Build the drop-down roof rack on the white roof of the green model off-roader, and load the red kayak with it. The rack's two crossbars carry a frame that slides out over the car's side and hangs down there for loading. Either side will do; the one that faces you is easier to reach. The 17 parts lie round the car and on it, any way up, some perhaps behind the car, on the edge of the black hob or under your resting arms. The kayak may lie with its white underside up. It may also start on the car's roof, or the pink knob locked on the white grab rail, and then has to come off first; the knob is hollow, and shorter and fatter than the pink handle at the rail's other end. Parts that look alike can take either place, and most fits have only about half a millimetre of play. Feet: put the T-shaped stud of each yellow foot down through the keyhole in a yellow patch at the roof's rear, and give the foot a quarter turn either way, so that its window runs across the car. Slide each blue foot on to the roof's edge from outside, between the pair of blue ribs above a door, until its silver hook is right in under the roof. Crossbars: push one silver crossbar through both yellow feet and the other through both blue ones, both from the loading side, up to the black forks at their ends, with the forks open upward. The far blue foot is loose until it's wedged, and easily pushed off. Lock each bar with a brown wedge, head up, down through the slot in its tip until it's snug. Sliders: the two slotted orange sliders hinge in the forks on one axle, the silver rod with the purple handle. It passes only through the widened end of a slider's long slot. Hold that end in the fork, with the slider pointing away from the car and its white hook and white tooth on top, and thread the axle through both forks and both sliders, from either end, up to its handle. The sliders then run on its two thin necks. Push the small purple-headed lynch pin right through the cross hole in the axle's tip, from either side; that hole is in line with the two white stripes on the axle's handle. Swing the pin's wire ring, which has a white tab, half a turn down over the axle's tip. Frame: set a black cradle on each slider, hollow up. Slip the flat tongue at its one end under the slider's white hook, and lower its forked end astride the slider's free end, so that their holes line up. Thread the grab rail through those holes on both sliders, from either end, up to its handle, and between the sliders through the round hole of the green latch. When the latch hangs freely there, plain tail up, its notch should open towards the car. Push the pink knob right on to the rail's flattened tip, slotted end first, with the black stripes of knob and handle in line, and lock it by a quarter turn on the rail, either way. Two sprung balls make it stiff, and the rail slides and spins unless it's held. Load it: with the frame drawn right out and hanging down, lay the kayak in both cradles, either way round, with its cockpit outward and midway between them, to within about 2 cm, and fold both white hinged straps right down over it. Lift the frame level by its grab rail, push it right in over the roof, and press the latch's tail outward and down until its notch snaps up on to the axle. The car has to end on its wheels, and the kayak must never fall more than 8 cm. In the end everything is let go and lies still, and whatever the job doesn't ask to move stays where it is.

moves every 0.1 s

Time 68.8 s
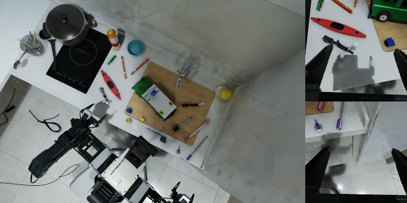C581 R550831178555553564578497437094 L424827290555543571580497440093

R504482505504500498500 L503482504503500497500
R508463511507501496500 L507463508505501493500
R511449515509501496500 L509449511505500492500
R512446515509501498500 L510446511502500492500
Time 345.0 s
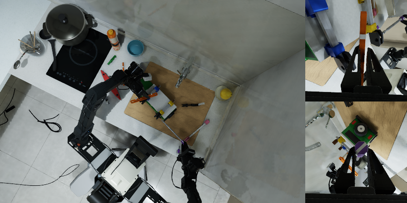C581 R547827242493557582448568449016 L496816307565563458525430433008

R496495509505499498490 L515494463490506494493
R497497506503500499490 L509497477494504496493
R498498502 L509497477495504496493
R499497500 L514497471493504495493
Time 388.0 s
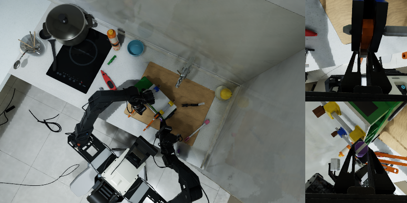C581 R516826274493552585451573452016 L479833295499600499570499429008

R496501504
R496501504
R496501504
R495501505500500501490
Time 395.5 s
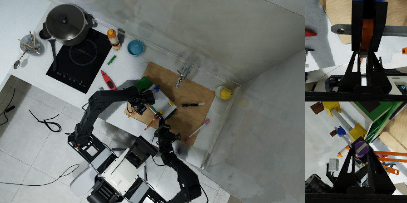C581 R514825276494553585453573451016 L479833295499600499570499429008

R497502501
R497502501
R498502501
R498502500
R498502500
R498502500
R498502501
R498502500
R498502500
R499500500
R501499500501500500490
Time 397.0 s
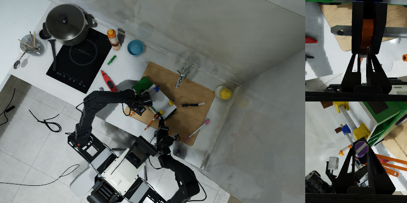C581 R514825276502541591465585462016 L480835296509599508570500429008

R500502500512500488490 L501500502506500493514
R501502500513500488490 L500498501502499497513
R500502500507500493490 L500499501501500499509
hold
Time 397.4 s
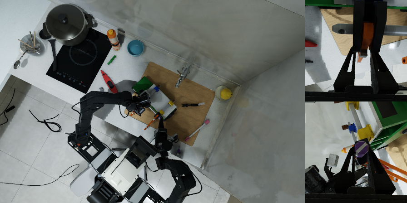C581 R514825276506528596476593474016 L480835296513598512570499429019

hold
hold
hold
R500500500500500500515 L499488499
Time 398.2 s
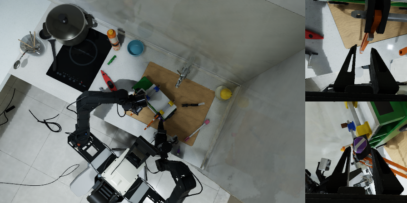C581 R513825273505529596477593473029 L477826296514598513573499431019

R504493481499498499513 L478489515501491496500
R506497477496494497513 L471500519501488495500
R508497476495493497508 L467504520501487495500
R511498482494493497500 L465501518502486494500
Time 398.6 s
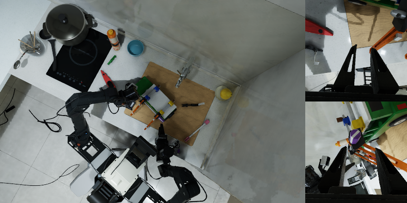C581 R514825265497534594483592466042 L466825303518597515582493444019

R511501487493492496500 L464501517502485494500
R512501491494493496500 L467500514502487495500
R512501492494492496500 L466499513502486495500
R513502492493491495500 L464498511502485495500
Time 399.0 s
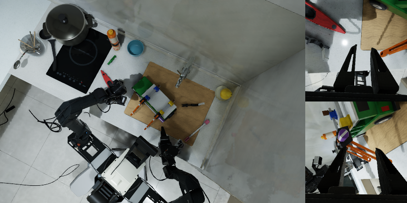C581 R516829261486545588495588454042 L454827308522596519590487459019

R512500493495494496500 L469498509502487496500
R512500493494493496500 L469496507502487495500
R512503491492489495500 L465496507502484494500
R512500495495494496500 L472497505503487497500
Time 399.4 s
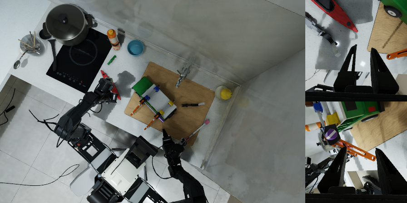C581 R519831257478555580507583445042 L442826311525594524595481476019

R512500495495494496500 L473495503503486497500
R510505491492489495500 L471495501502484494500
R514507489490489494500 L465494502502480495500
R515506490490488494500 L466493501502479495500
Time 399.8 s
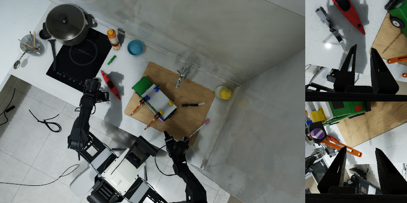C581 R521834254470565570521576438042 L433824312528591530596473492019

R514506490490488494500 L469493500502478495500
R514507491490488494500 L471494500501478495500
R512508491490488494500 L474493501501479495500
R512510490489488494500 L475493502500478494500
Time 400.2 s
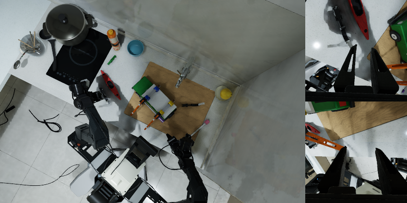C581 R525837250464576554540565435042 L423821311527588539592465515019

R511510490489487494500 L477493503500478494500
R511510490489487494500 L478493504500477493500
R512510490489488493500 L480492505500479492500
R512511490489488493500 L480492505500479492500
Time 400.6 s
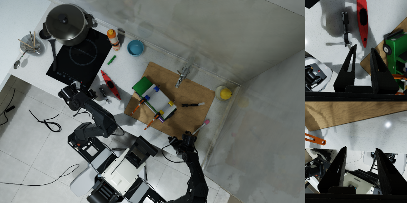C581 R529841245462586534558551436042 L415818312523585547582457538019

R512511490488487493500 L480492506500479492500
R512512489488487493500 L481491507501479492500
R511512489489487493500 L480493507501480492500
R511512489489487493500 L479496507501481492500
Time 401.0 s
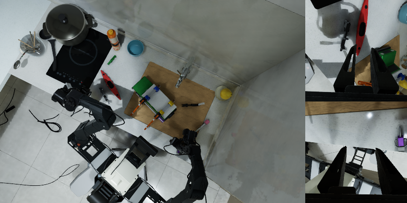C581 R534846240467594511576533444042 L408815314517582554561448560019

R511511489488487494500 L487498504500488494500
R511511489488487494500 L494499502500496498500
R511512489489486493500 L498500501
R510512489489486493500
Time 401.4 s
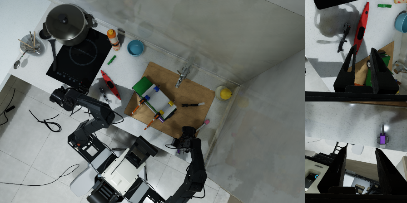C581 R537849236474596493587520456042 L405815315516582555556446564019

R508510490489487494500
R507509492491489495500
R506507494493491496500
R504504496496495497500
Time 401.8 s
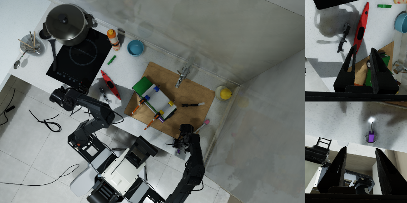C581 R540853232483596476594509468042 L405814315516582555555446564019

R503503497497496497500
R504503495496495497500
R505504495495494497500
R505504495495493497500
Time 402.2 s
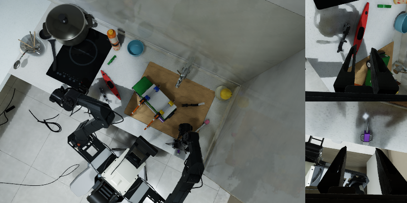C581 R542854230488595470597504475042 L405814315516582555555446564019

R504503496496494497500
R502502498498497498500
hold
hold
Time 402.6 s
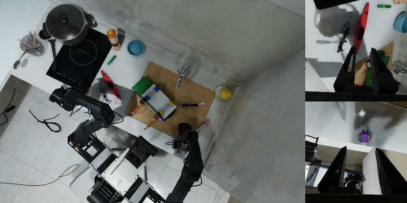C581 R542855230490594467598503478042 L405814315516582555555446564019

hold
hold
hold
hold
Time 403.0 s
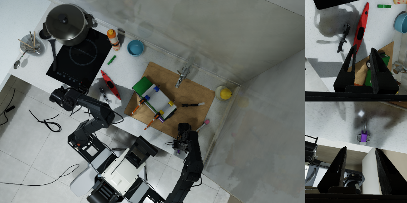C581 R543855230491594467598502479042 L405814315516582555555446564019

R503506496
R504513492500501499500
R504513490
R503511492
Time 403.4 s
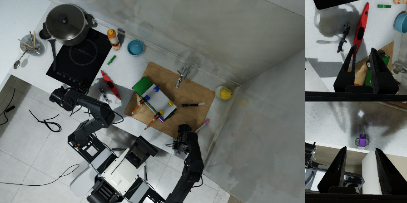C581 R543859228491594467598501479042 L405814315516582555555446564019

R502509495
R502508495
R501507496
R501504497
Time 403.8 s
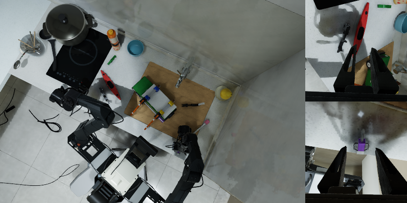C581 R543862227492594467598501478042 L405814315516582555555446564019

R501504497
R500505497
R500506497
R500504497499501500460
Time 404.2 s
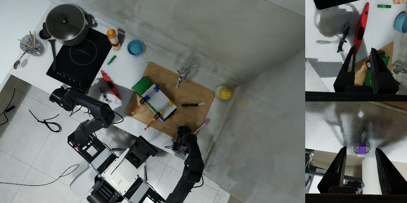C581 R543864226492594467598501478042 L405814315516582555555446564019

R501502498499501500460
R501501499499500500473
R501500499500500500477
R500501498499501500477
R500501499499501500477
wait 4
R500489501 L515500501496506500507
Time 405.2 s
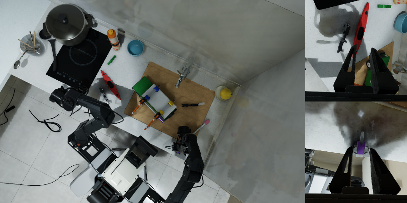C581 R543864225491594466598501478024 L406815315517582554555446564021

R500478502500501500490 L530501503491511500507
R499481504 L525499503494511502500
R496484508502507503490 L528498499495514503500
R493485509499514506490 L533500494491514501500
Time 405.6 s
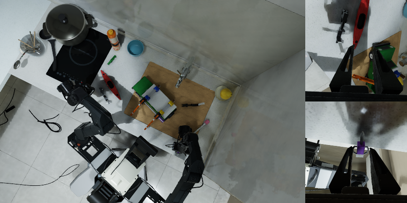C581 R542858226486593465595503470024 L416815315522588541562454564026

R496490508500510504490 L527499496495513501500
R496494508499510504490 L527498495496513501500
R492492508498514506490 L532499492493515502500
R495495508500510504490 L527498493496514501500
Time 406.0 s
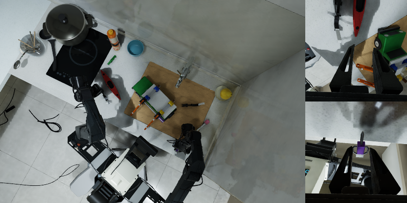C581 R540855229474591466589508454024 L426816313527592529573461556026

R496495508500509504490 L529498492497514500500
R493493509499513506490 L532500489494514501500
R495494508499510504490 L530497490496515500500
R496493507499510504490 L530498490497515500500
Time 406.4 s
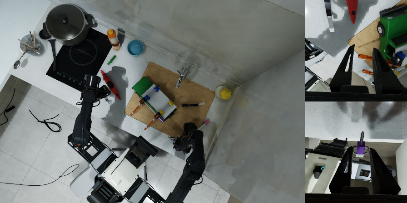C581 R538853231465588469581512443024 L436816310529594518581466548026

R494492509499513506490 L533500488496515501500
R496493508499510504490 L532499488496515499500
R496493508499510504490 L531500487496515499500
R494491509499512506490 L532502485497515500500
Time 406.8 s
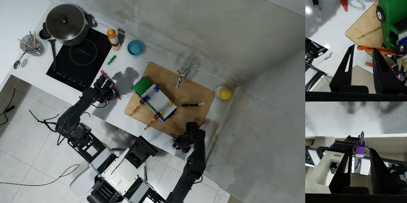C581 R535850234452584474568516428024 L448816306529595509589470533026

R496492508500511504490 L531502484497515500500
R497491508500510504490 L532502485498515500500
R496488508500511505490 L534502484499515500500
R497488509500511504490 L534502483498515499500
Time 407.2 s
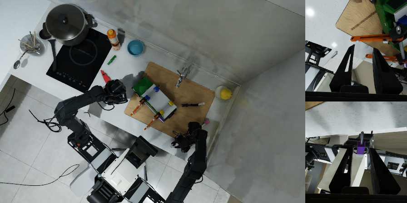C581 R534848237444580479556518419024 L459816301531595504593469518026

R497488508500511504490 L534503482499514499500
R497487509500511505490 L534503482501513499500
R497487508500511505490 L535503481501514497500
R499491506501507502490 L523503488500509498500
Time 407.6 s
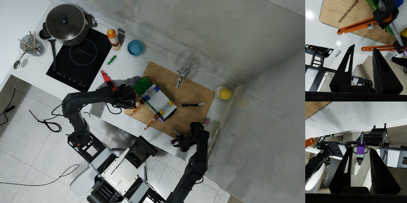C581 R532845240436576486541518410024 L472816294534594499594466501026

R499490506501507502490 L523503487501508498500
R497488507500509504490 L528501484503510496500
R497487507500511505490 L534501480503513494500
R499490505501507503490 L522503486501508497500
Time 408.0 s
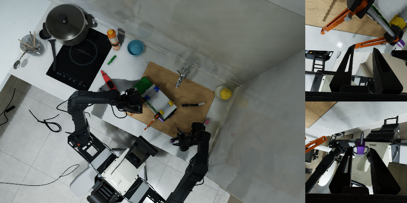C581 R531842242431572494527518406024 L483817288539592496591461487026

R499489504501507502490 L522503486501507496500
R498486507500510504490 L527502483502508494500
R498484507500510505490 L532502478502510492500
R499489505501506502490 L520503485501507496500
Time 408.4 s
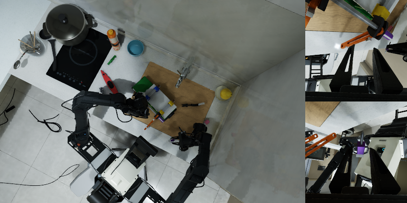C581 R531838244427568501514517403024 L493817282547588494585453478026

R499489504501507502490 L519504485501505495500
R498486505500510504490 L526502481501506492500
R498483506501511505490 L530502476500508490500
R499487504502506503490 L519504483500506494500
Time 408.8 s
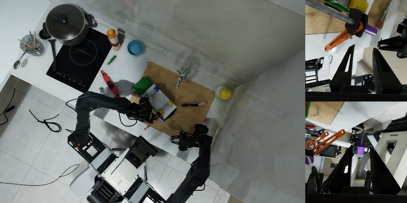C581 R530835246424565509502516401024 L503816276556583491578444472026

R499487504501506502490 L518504482499505494500
R498485505500510504490 L524502478498505491500
R498483506501511505490 L529503474498506489500
R499482505501511504490 L525505474497506490500
